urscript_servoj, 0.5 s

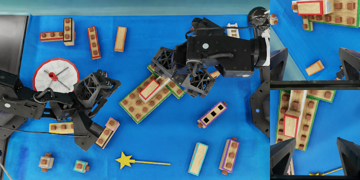R joints -5 2 9 -3 78 119, 42 -101 182, 8 2 -100, -55 -83 -6, 55. L joints -12 -12 40 50 35 7, 8 76 170, 32 -63 -71, -44 56 -70, 70. Camera -174 -5 791, 30 2 -95, 2 -100 -2
servoj([-0.0906, 0.0267, 0.1613, -0.0580, 1.3537, 2.0752]) # right
rq_move(54) # right
servoj([-0.2172, -0.2052, 0.6948, 0.8811, 0.6137, 0.1176]) # left
rq_move(0) # left

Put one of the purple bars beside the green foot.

servoj([0.0371, 0.0249, 0.1745, -0.0762, 1.4076, 1.8013]) # right
